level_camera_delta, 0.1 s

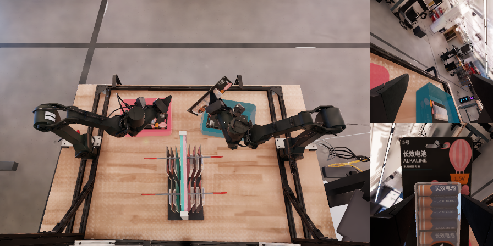R 109 751 463, -29 -1 96, 51 84 17, 56. L -98 838 504, 61 16 78, 51 -83 -23, 79. Camera 1026, -1 91 42, 100 1 0

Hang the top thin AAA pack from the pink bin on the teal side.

R505502487502492493459 L495505499501506511501
